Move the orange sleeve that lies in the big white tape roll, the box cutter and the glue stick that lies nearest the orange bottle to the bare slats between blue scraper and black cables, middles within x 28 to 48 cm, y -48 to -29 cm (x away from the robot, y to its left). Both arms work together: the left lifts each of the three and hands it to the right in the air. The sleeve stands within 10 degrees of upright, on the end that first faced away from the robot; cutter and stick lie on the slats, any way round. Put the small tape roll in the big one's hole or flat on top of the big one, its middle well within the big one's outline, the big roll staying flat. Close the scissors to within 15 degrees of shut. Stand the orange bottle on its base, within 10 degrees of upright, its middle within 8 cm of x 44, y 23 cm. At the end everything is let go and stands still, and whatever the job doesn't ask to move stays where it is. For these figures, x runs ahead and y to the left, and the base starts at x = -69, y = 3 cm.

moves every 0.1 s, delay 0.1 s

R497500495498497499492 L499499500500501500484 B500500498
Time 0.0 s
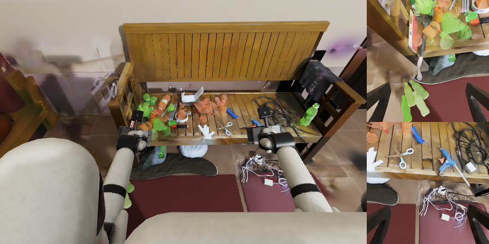C546 R589656389513564575598480501089e578606271 L450659388487566574598522498089e459605271

R496500490496494498491 L500501500499502499483
R487501478491486496495 L499499502498505498491
R482504467487480495500 L497497503496507497500
R479505459485476494500 L494493505496510497500
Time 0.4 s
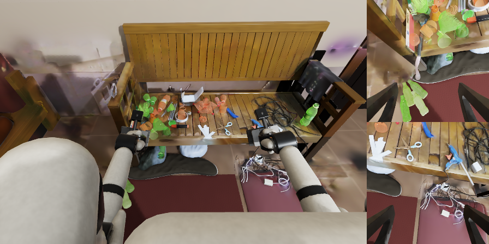C546 R584656384505570571596478515080e583604268 L450659388491568573598520494072e457605271

R481505457483475493500 L493491506495512496500
R479503457483475493500 L491492505494514496500
R480503458484475493500 L490490506494514495500
R481498462485475493500 L489492504493514495500
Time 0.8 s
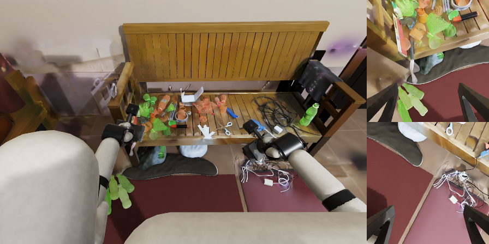C546 R573660366489586551582479553080e598597264 L447655391507572569596513476072e449599275

R481499461484475493500 L491493504493514496500
R482498463485475492500 L492493504495512497500
R483496465486475492500 L492492505496510497500
R486495471488478494500 L495495503496508497500
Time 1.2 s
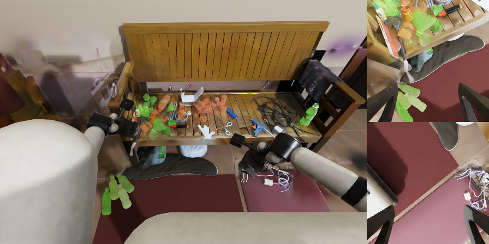C546 R563661348482596523555491583080e608584269 L444652392523577559591505458072e442591280

R489495477490482495500 L495497502497506498500
R494496487494488496500 L498498501499505499500
R496498492497492497500 L498501500499503499500
R500499497499496498500 L498502499
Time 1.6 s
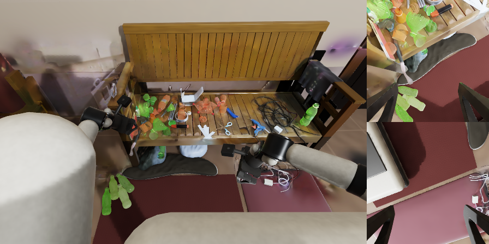C546 R557660339484599506535500594080e610576275 L443650393530578555588501452072e440587283

L499502499
hold
hold
hold
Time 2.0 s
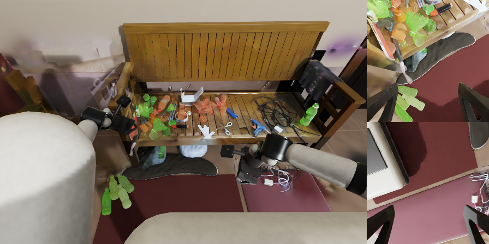C546 R557660338485599505533500594080e610575275 L443650393530578555587500452072e439586283

hold
hold
hold
hold
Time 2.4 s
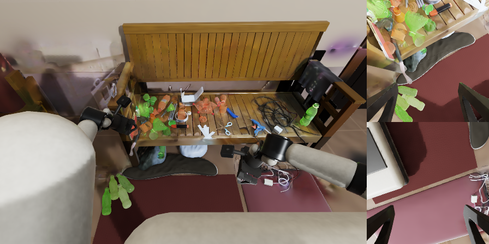C546 R557660339485599505533500594080e610575276 L443651393530578554587500451072e439586284

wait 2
B505499500
B510498500
B515497500
B518496500
B519495501
B519495501
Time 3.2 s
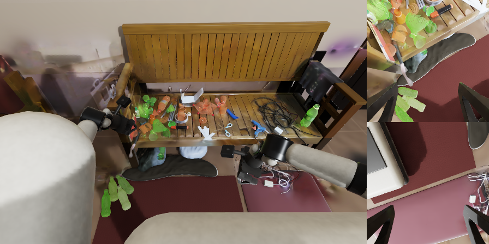C546 R556655340485599505533500594080e609570276 L441646394530578554587500451072e438582284

B519495500
B518495500
B518495501
B518495501
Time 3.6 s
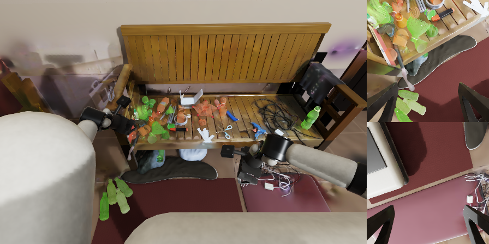C545 R552655339485599505532500595080e605570276 L437646393530578554587500451072e434582283

B519495500
B519495500
B519495500
B519494501
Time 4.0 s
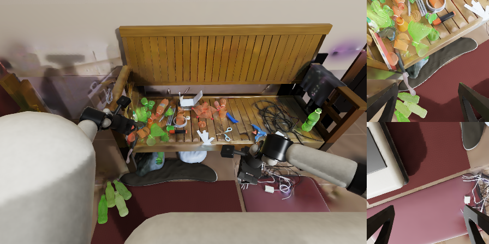C546 R556661336485599505532500595080e609576273 L441651390530578554587500451072e438587281

B519494501
B519494501
B519495500
B519495500
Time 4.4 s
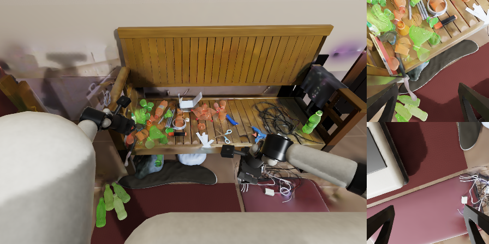C546 R553658334485599505533500594080e606573271 L439649389531578554587500451072e435585280

B518495500
B518495501
B518495501
B519495500
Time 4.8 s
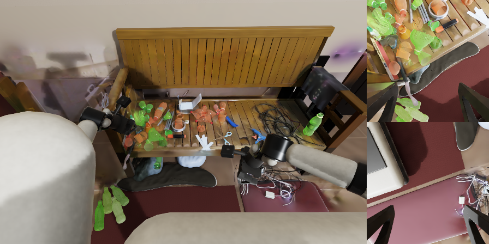C546 R559659332485599505532500595080e612574269 L444650386530578554587500452072e442585276

B519495500
B519495501
B519495501
B519495501
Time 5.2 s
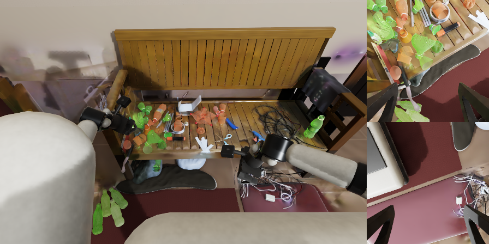C546 R551659334485599505532500595080e604574271 L436650388530578554587500451072e433586278

B519495501
B519495500
B518495500
B518495501
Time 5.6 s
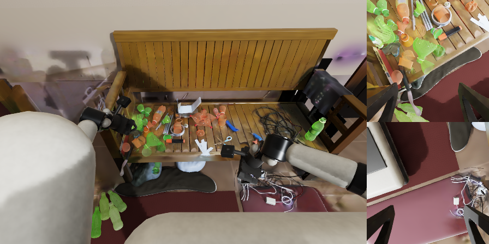C546 R552661337485599505534500594080e604576272 L438652393531578554586500450072e433588283

B518495501
B519494501
B519494500
B519494500
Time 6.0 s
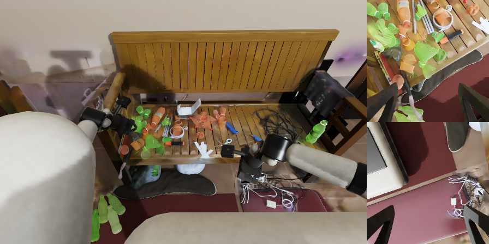C546 R555658334485599505532500595080e609573271 L440649388530578554587500452072e438585278

B519495501
B519495501
B519495501
B518495501
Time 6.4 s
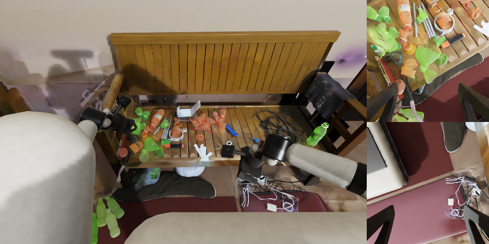C547 R555658335485599505532500595080e609573273 L440649389530578554588500452072e438585279

B518495501
B518495501
B519495500
B519495500
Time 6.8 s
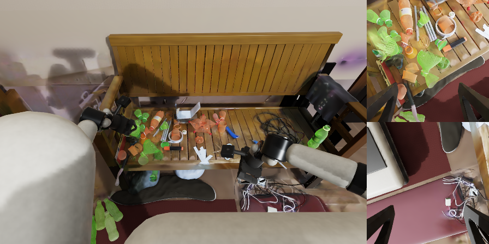C546 R553657337485599505533500594080e606572273 L439647391531578554587500451072e435583282

B519495500
B519495501
B519495501
B519495501
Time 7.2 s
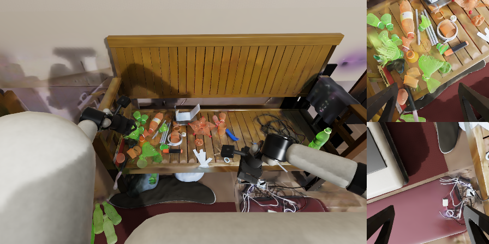C546 R556657337485599505533500594080e609572273 L441647391531578554587500451072e438583282

B519495501
B518495500
B518494500
B518494501
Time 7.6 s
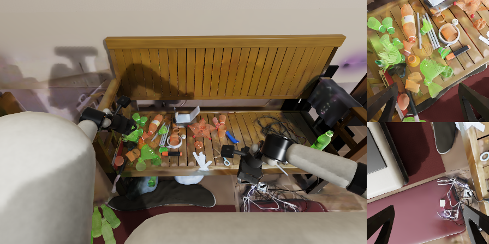C546 R557658338485599505532500595080e610573275 L442649392530578554587500452072e440585282

B519494501
B519495501
B519495501
B519495500
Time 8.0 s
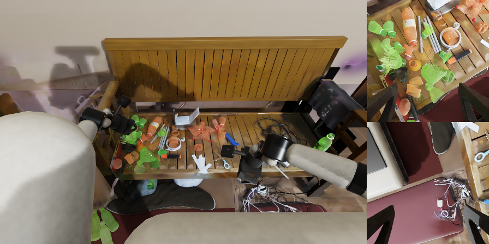C546 R555658335485599505533500594080e607573271 L440649390531578554587500451072e436585280

B519495500
B519495501
B519495501
B518495501
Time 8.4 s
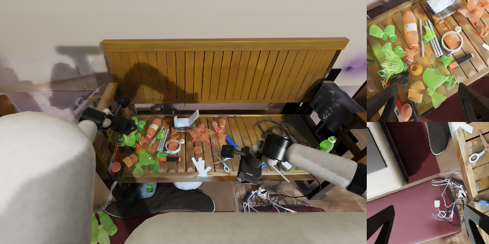C546 R556658336485599505533500594080e609573273 L441649391531578554587500451072e438584281

B518495501
B518495500
B519495500
B519495501
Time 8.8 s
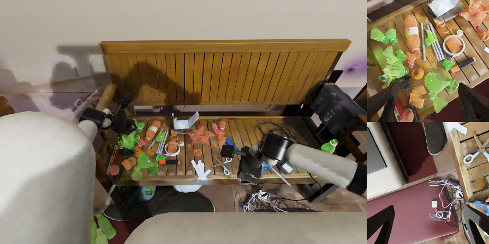C545 R555654340485599505533500594080e607569277 L440645395531578554587500451072e436581286

B519495501
B519495501
B519495501
B519494500
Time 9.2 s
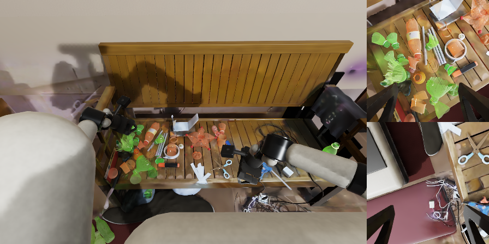C546 R558657335485599505532500595080e612572272 L443648389530578554587500451072e441583279

B518494500
B518494501
B518495501
B519495501
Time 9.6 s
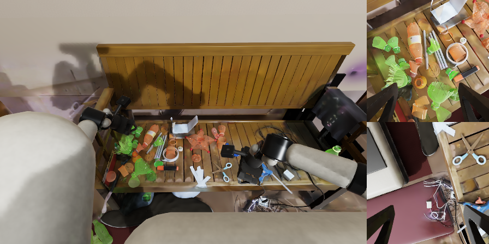C546 R555659337485599505532500595080e609574274 L440650391530578554588500452072e438586281

B519495500
B519495501
B519495501
B519495501
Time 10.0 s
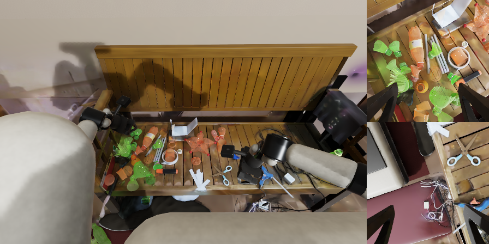C546 R555662331485599505534500594080e607577267 L441653387531578554587500450072e436589277

B519495501
B519495500
B518495500
B518495501
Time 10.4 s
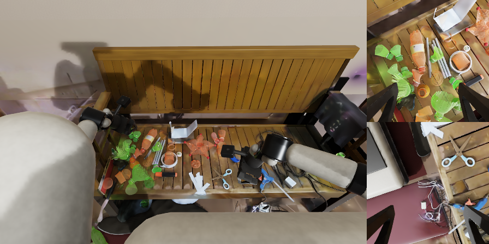C545 R555656338485599505532500595080e608571275 L440647391530578554588500452072e437582282

B518495501
B519495500
B519495500
B519494501
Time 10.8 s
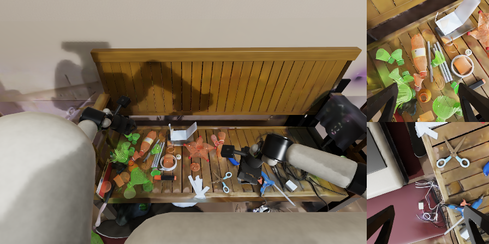C546 R556661335485599505532500595080e610576272 L442652389530578554587500451072e439587279

B519494501
B519494501
B519495501
B518495501
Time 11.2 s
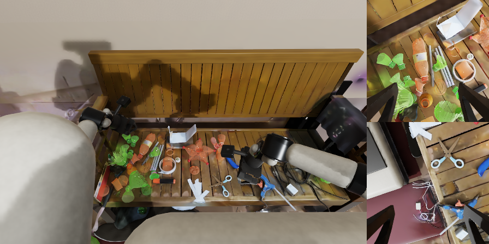C545 R555658339485599505531500595080e608573277 L439649392530578555588500453072e437584282

B518495500
B518495500
B519495501
B519495501
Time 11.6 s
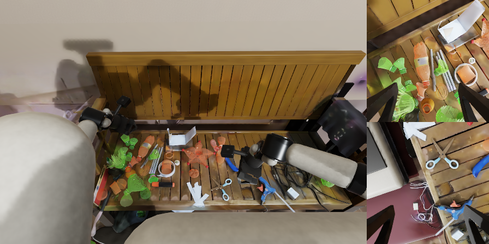C546 R556659336485599505533500594080e608574272 L441650391531578554587500451072e437586281

B519495500
B519495501
B519495501
B519495501
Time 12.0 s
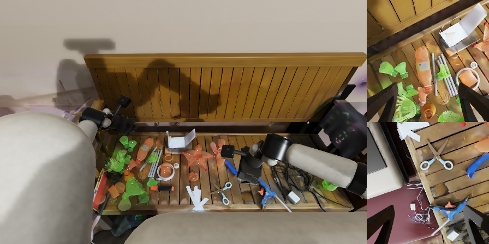C546 R556659334485599505532500595080e609574271 L441649388530578554587500451072e438585278

B518495501
B514496500
B509497500
hold
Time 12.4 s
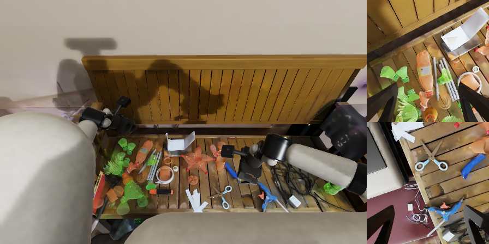C546 R554658336485599505532500595080e607573273 L439649390530578554587500451072e437585280

hold
hold
hold
R500507500e499508500 L500507500e500506501
R500514500e500515500 L500514500e500513501
